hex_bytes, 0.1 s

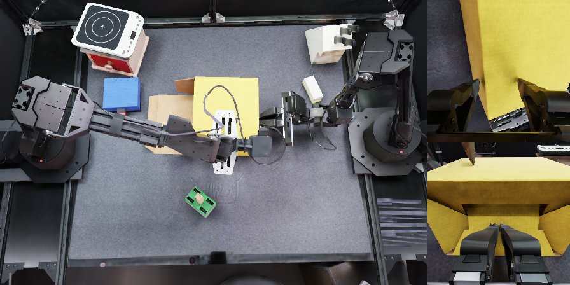R 106 955 347, -98 21 1, 1 1 100, 0. L 36 885 279, 22 90 38, 2 -39 92, 54. Camera 1010, -1 96 29, 100 1 0

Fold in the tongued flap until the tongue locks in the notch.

7F77FB77B8087D57F7FFF7FF8037F98067F2804000
